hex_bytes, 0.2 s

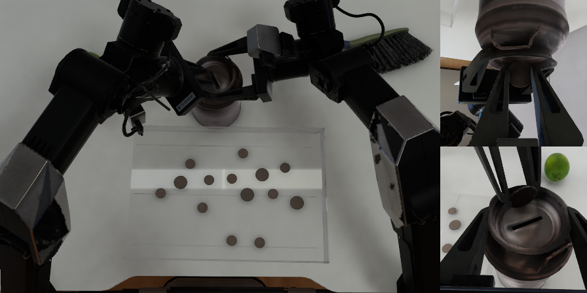R -14 721 306, -96 25 -9, -10 -1 100, 70. L -36 703 294, 55 78 31, -50 1 87, 23. Camera 876, -1 97 25, 100 1 0

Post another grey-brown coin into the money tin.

80080080080080080064C80E80783F800800800E05
